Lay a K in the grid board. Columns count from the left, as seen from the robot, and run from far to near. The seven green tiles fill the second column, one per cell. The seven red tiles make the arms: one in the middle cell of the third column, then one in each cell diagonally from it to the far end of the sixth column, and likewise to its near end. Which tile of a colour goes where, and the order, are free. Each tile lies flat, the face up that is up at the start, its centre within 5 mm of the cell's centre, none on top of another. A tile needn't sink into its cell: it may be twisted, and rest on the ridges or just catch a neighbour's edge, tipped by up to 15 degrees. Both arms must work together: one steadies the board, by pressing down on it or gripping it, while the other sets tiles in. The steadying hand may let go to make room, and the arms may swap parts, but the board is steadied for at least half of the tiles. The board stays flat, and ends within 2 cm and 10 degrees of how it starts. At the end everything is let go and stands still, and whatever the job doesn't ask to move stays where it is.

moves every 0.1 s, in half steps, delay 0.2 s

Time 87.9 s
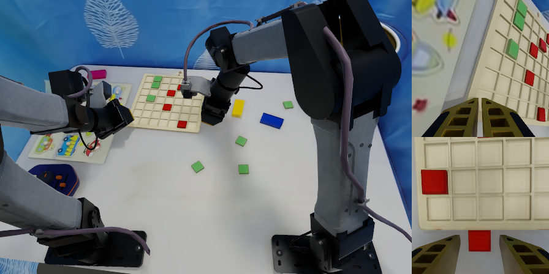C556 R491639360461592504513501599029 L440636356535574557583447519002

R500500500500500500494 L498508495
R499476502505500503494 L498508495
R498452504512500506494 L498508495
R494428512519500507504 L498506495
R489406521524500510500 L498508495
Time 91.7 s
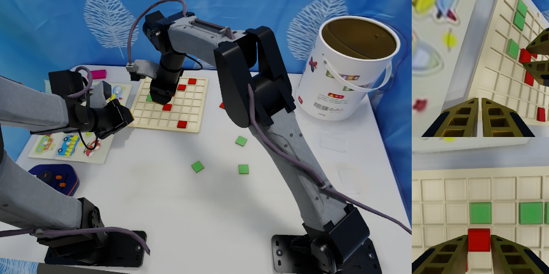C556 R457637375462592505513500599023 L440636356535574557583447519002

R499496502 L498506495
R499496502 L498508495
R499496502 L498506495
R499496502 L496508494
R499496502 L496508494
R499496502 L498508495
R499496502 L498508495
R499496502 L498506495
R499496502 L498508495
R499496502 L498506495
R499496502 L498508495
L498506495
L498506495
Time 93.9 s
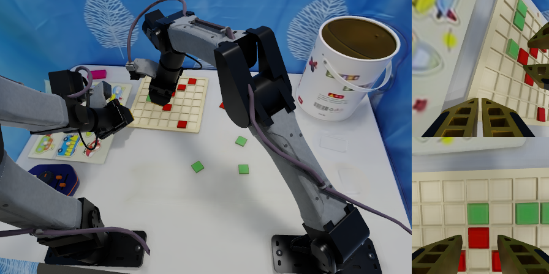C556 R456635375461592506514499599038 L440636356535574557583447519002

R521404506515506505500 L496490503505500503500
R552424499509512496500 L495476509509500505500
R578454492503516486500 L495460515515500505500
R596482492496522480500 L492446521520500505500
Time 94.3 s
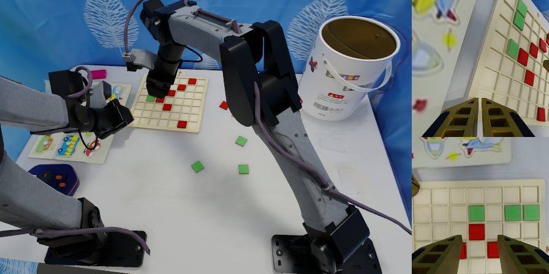C556 R457626375459590511514495599038 L440636356535574557583447518002

R607496496496524478500 L487424529528498507500
R608494494497526476500 L483408538533498510500
R605484492497524476500 L475394541536496509500
R600478492497524479500 L469386545538494510500
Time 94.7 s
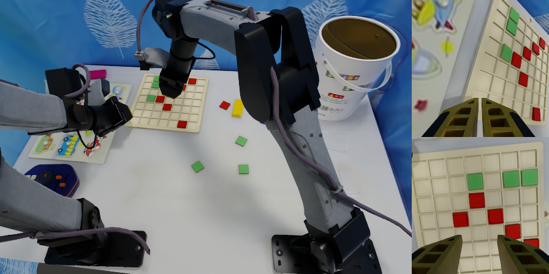C556 R471628374470595509523498597038 L440631357534571562583447515002

R601478495497524479500 L459376546541490512500
R605480492496526478500 L455368549541490512500
R603486491496526478500 L449366544540488514500
R601492491496524478500 L446366540540486514500
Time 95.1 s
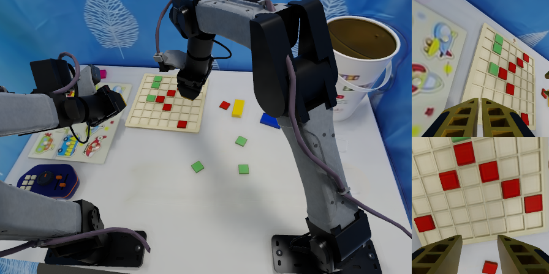C556 R485628372483598506533500594038 L436620361530563571585448511002

R586498490496522482500 L444370532538486513500
R572502491495518484500 L440370526538484514500
R558504491496516485500 L437370522536484514500
R548508493497514487500 L436368517538484514500
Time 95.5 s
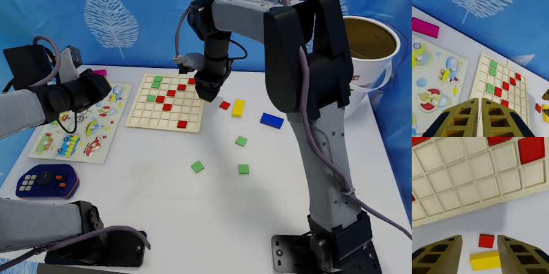C556 R498630371492600503542501591038 L428608364522554581586450510002

R540516491497512487500 L434370511535482515500
R535518493496512489500 L434372507533482514500
R530518495496510489500 L439378505532484516500
R527520496496510491500 L445388499529484514500
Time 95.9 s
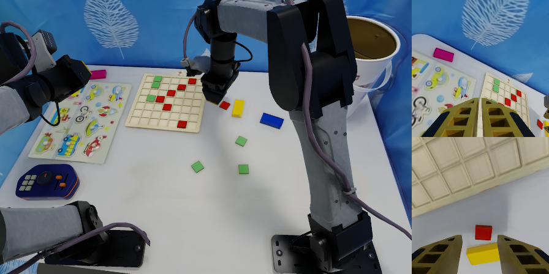C556 R502632370496600501547501589038 L419597365512546588587452513002

R525526495496508491500 L453400496525486513500
R523532494496508491500 L456402498524488514500
R521536493496506491500 L461406498522490513500
R520536492495506493500 L466410496521490513500
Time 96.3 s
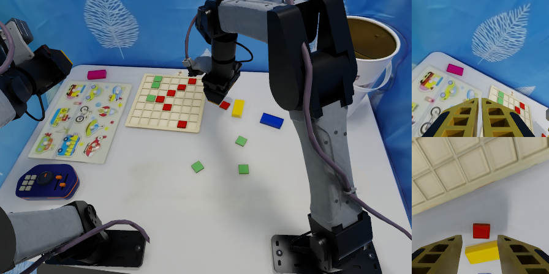C556 R502633371497600501549500587038 L411590365504541591587454517002

R520532492495506493500 L470416496521492513500
R520526492495504493500 L475420496519492512500
R520522492496504494500 L478422495519494512500
R520520492496504494500 L478420495519494512500
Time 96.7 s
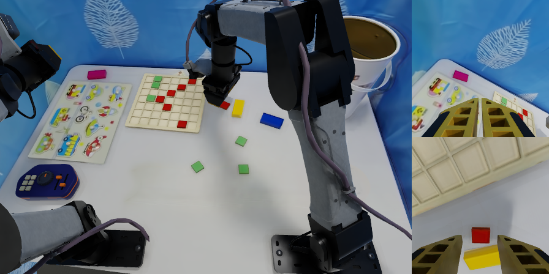C556 R503635371498600501549500587038 L408587364500539592587454519002

R520520492496504494500 L478420495519492512500
R520516492496504494500 L477420497519494512500
R516518495498504495500 L481424497519494512500
R510520498 L485426499517496511500
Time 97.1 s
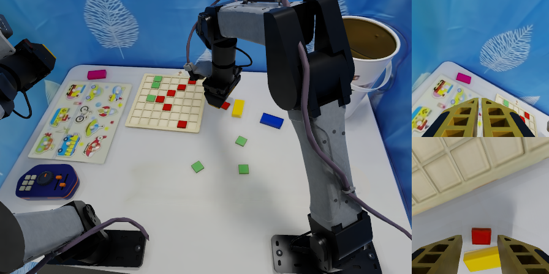C556 R504636370499600500550501587038 L405586364498537593587455520002

R505520498 L491428500517498511500
R504516497 L491428500517498511500
R502510496 L491430500517498511500
R502506496 L491430500517498511500
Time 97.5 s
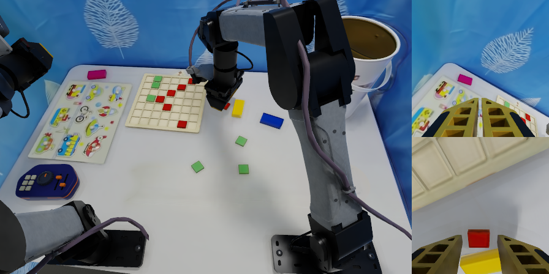C556 R505639370500600500551500586038 L405585364497537593587455521002

R501506498 L494442499513498509500
R501504498 L496466498508498506500
R501504498 L498488499
R501504498
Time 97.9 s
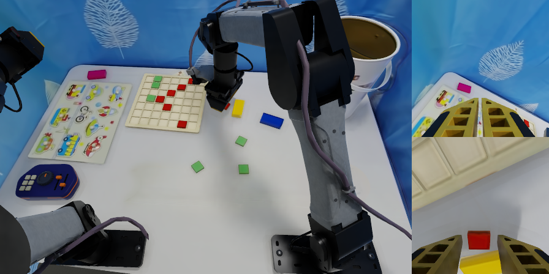C556 R505639370501600500551500586038 L404577364495530595589457518002

R501504498
hold
hold
hold
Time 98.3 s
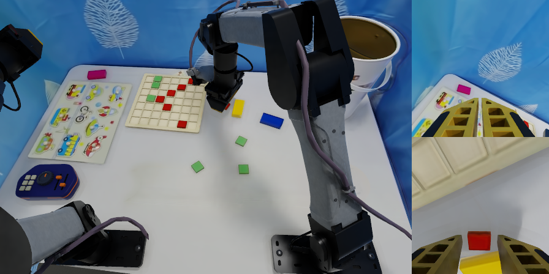C556 R505640369501600499551500586038 L404576364495530595589458518002

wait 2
R500500500500500500479 L500502500500500500540
R500500500500500500479 L500502500500500500540
R497474505505500503489 L500502500500500500540
R495446511512500506494 L500502500498500499540
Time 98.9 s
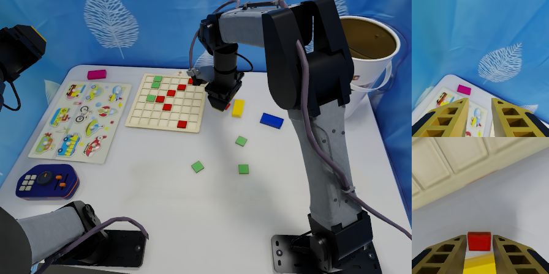C556 R505640369501600499551500586022 L404576364494530595589458518041

R492428516516500508494 L500502500498500499540
R490412520521500511494 L500502500500500500521
R464418509518490509504 L500502500500502500507
R439434496512482506500
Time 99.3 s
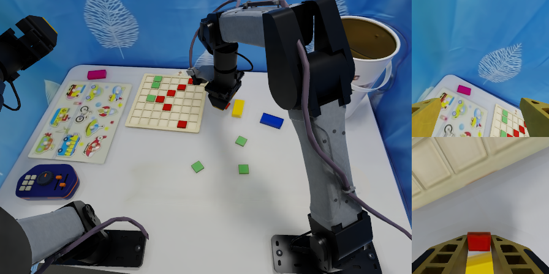C556 R505637370500600501551499586023 L404576364494530595589458518093

R420454486507474504500
R402462482504470504500
R401476479503468504500
R406492477500468500500
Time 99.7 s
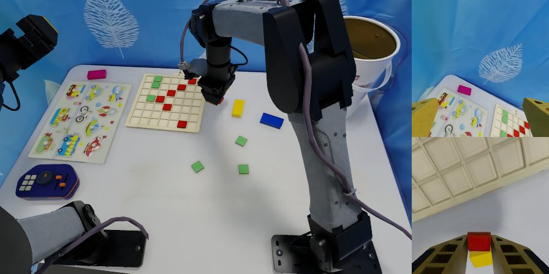C556 R496631369499600505544496590023 L403576364494530595589458519094

R410496475498468499500
R409492476498468499500
R433486486501476503500
R445486490503480504500
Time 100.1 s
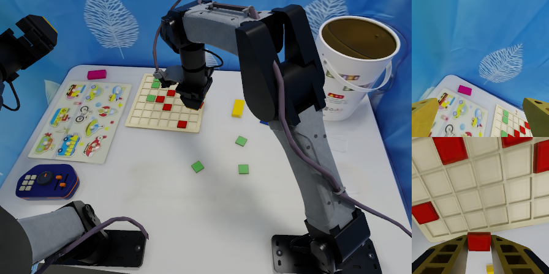C556 R483633364501600501531499595023 L403576363494530595589458519094

R451484491501482503500 L504502502
R449486490501482503500
R445492485501480503500
R457490487501484503500
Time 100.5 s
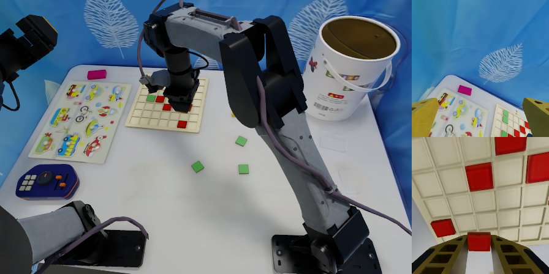C556 R476634362501600500524499597023 L403576363494530595589458519094

R462488490501484503500
R466488492501486503500
R469488495503488504500
R472490493503488504500
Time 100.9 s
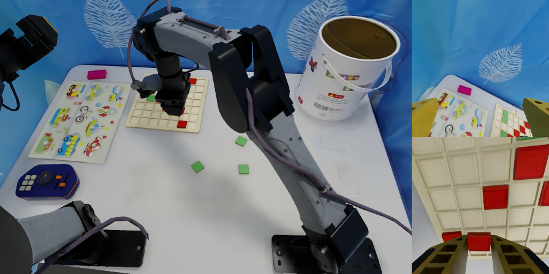C556 R472635361502600499519500598023 L403576363494530595589458519094

R473492491503488504500
R476494495503490504500
R480500495501490503500
R482504495501492503500
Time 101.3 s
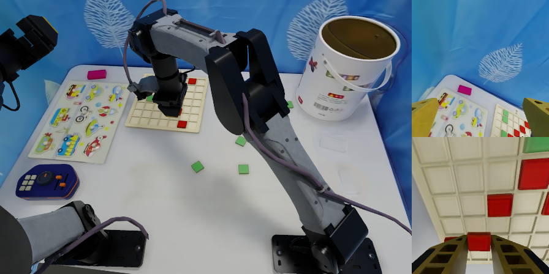C556 R471636360503600499517501599023 L403576364494530595589458519094

R481504497503492504500
R483500498503492504500
R486498493501492503500
R489498490499492502500
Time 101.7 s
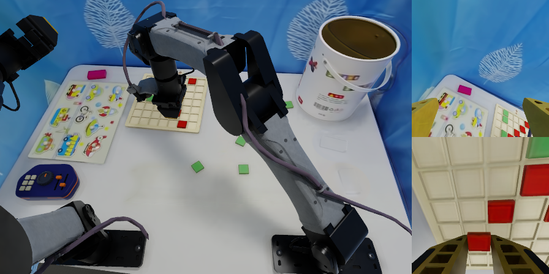C556 R470637361502600500516500599023 L403576364494530595589458519094

R489498490500494500500
R489498490500494500500
R489496490500494500500
R489496490499494502500
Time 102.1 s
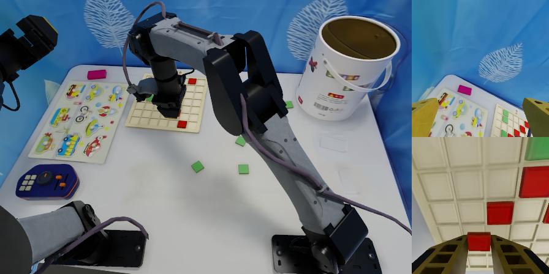C556 R470637361502600500516500599023 L403576364494530595589458519094

R492496494
R496498498
hold
hold
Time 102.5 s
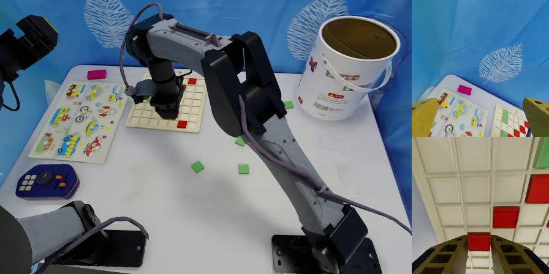C556 R469637360502600500513500599023 L403576364494530595589458519094

R498496499500500500516
R498496499500500500516
R496466503506500505510
R493434505512500511500
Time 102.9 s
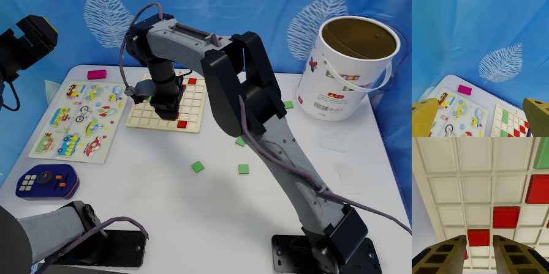C556 R469637360502600500513500599037 L403576364494530595589458519094

R491412509515500514500
R487390513520500519500
R509404496517500520500
R532430471512498522500
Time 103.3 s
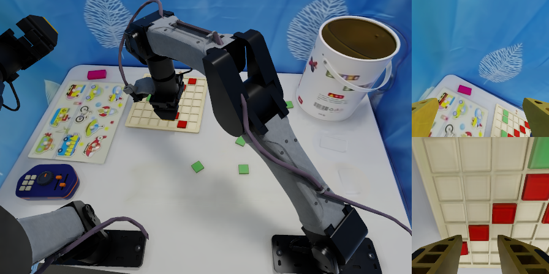C556 R468632360499600503513498599038 L403576364494530595589458519094

R557454450506496519500
R565466443501496516500
R568474445498496517500
R571476448500498518500
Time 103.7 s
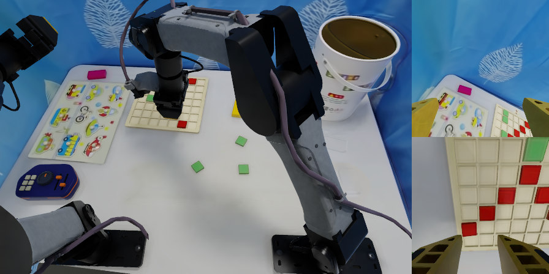C556 R473627353491599507510494599038 L403576364494530595589458519094

R569478447500496518500
R567476447500496518500
R565478447499496520500
R565480447499496520500
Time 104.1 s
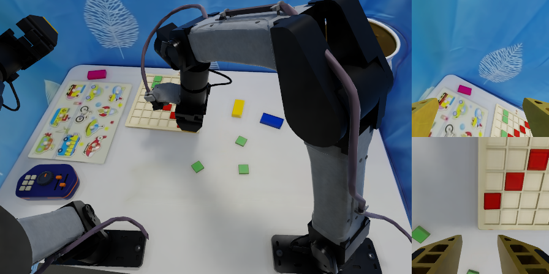C556 R485627343485599505509496600038 L403576364494530595589458519094

R563482447499496520500
R560484447501494521500
R560484447501494521500
R561486446501494521500
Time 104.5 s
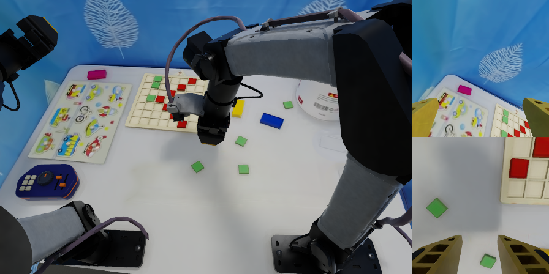C556 R496626334477597503507498600038 L403576364494530595589458519094

R559490445501494521500
R557494446501494521500
R545502455502494519500
R536508464503494517500
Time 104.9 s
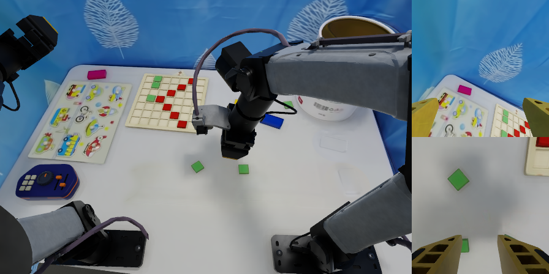C556 R507626324470595501506500600038 L403576364494530595589458519094

R525516472502494514500
R520520479500496513500
R513520484501496512500
R510518489501498512500
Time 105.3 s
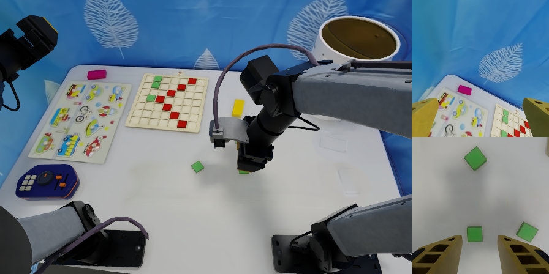C556 R512630319465594500503501600038 L403576364494530595589458519094

R506514492502498510500
R503512495502500510500
R502512496501500507500
R502512496499502506500
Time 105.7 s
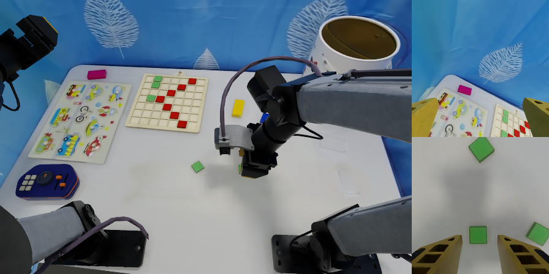C556 R513633318463593500501500600038 L403576364494530595589458519094

R503514495
R504518493
R504514496
R504508496
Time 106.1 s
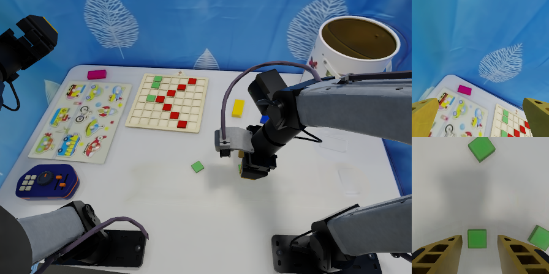C556 R513635318461592501500499600038 L403576364494530595589458519094

R504502497
R504502496
R504502497
R504502497
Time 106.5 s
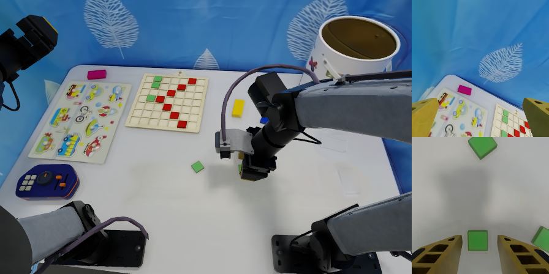C556 R513636318462592500500500600038 L403576364494530595589458519094

R502506496
R499510497
R499514497
R501514498
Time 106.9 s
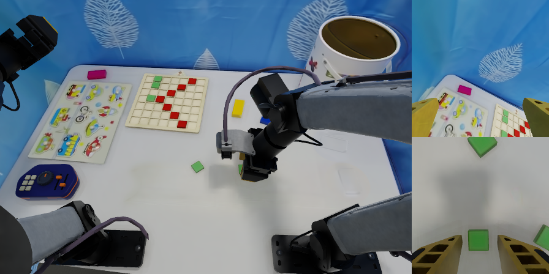C556 R513637318460592500502500600038 L403576364494530595589458519094

R502510496
R501506498
hold
hold
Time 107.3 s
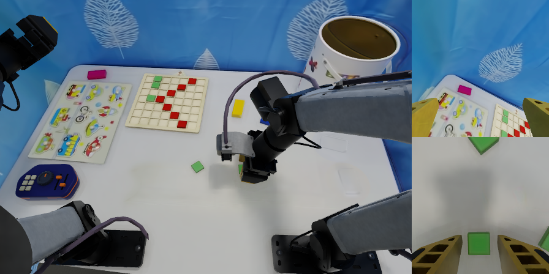C556 R513639318460592500501500600038 L403576364494530595589458519094

hold
hold
R501502498500500500478
R501500498500500500478
R499482502510500503490
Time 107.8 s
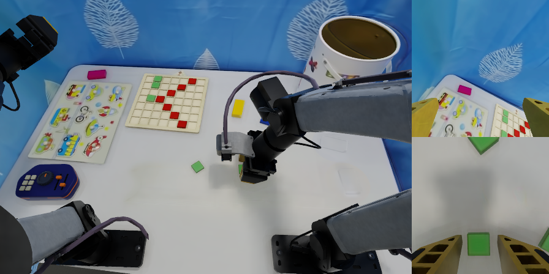C556 R513639318460592500501500600027 L403576364494530595589458519094

R500464504519500507494
R491436522530500511494
R484418541536500514494
R462442548524502510504
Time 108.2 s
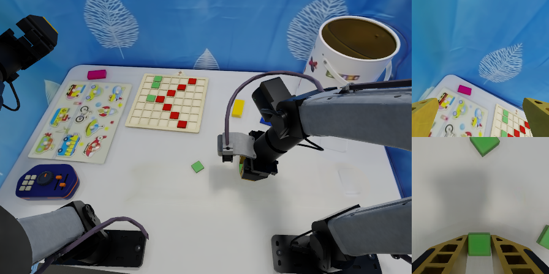C556 R513635318457590507502493600023 L403576364494530595589458519094

R441462555512502504500
R426476559
R422484557499508497500
R422486557499510497500
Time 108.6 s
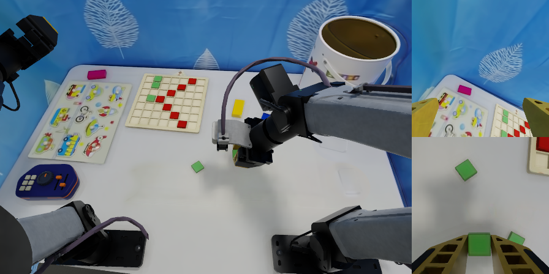C556 R506630325454588513501486599023 L403576364494530595589458519094

R420486561500512496500
R420486561500512496500
R420486561502512496500
R420484561501512498500
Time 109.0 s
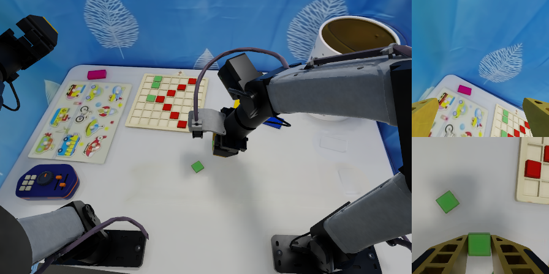C556 R494631332456589510502490599023 L403576364494530595589458519094

R419486558499510497500
R418486555499510497500
R420488552499510497500
R420488552499510497500
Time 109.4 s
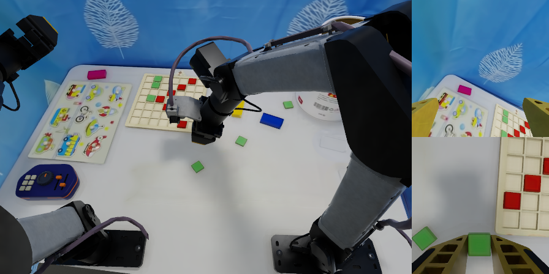C556 R482631341457590509505492600022 L403576364494530595589458519094

R418488552498508495500
R418490552498508495500
R416490552499508497500
R417490550501508498500
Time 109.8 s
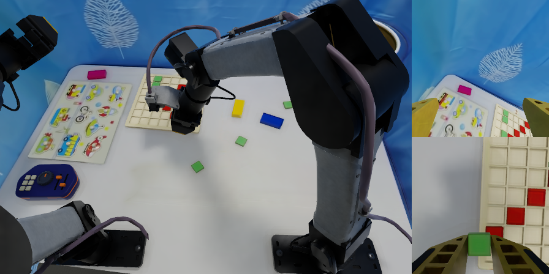C556 R470631348459591506507497600022 L403576364494530595589458519094

R417490550501508498500
R441490533501508498500
R449490526503506499500
R454490524501506498500
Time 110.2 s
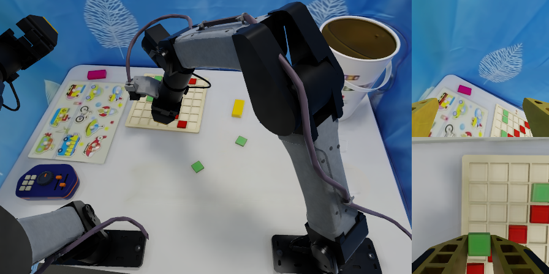C556 R458632356459591505510499600022 L403576364494530595589458519094

R448492528
R450496524502504496500
R463496515
R466494514
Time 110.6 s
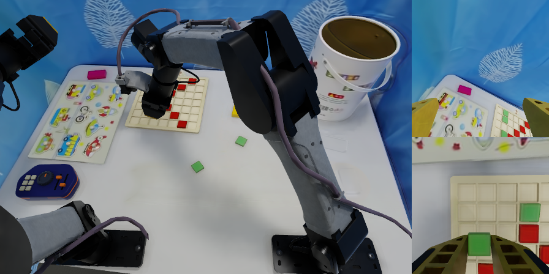C556 R453632360460592504512501599022 L403576364494530595589458519094

R469494513503504499500
R472494511
R475498505
R477500502
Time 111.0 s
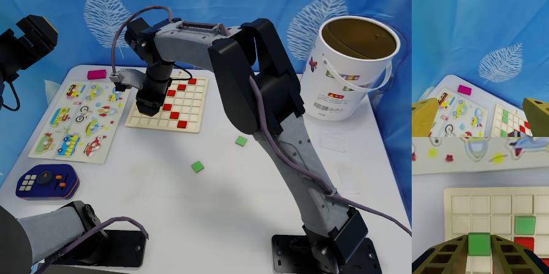C556 R450633362460592504513501599022 L403576364494530595589458519094

R477504502
R480506499
R483508498
R484510501
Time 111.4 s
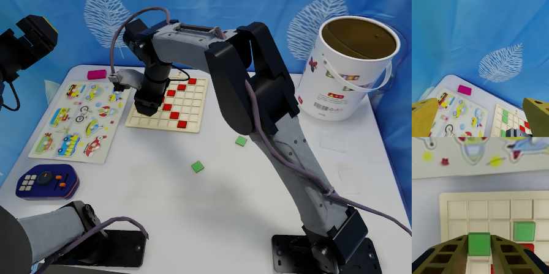C556 R449635362460592503513502599022 L403576364494530595589458519094

R485508499
R488510496
R489510495
R489508495
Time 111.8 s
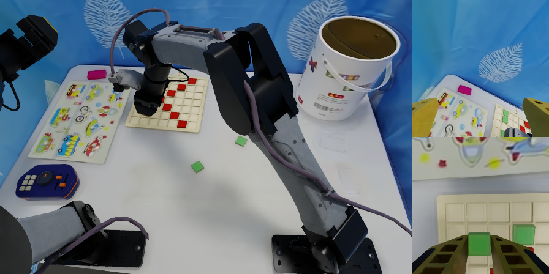C556 R448635363460591504513501599022 L403576364494530595589458519094

R489508495
R489508495
R491506495
R493500501
R497496505
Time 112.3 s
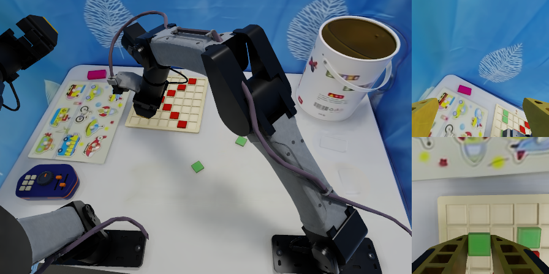C556 R447636362461592504513501599023 L403576364494530595589458519094

R499494506
R497494505
R497492505
R498494504
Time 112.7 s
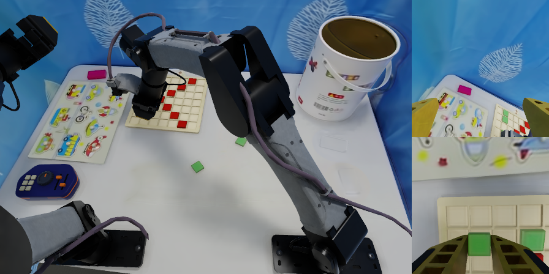C556 R447637362462592505513501599023 L403576364494530595589458519094

hold
hold
hold
R500500500500500500517
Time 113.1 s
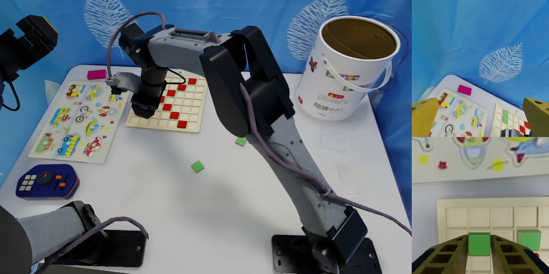C556 R447636362461592505513500599023 L403576364494530595589458519094

R500498500500500500516
R499468502504500504510
R498438504509500509500
R494412508514500512500
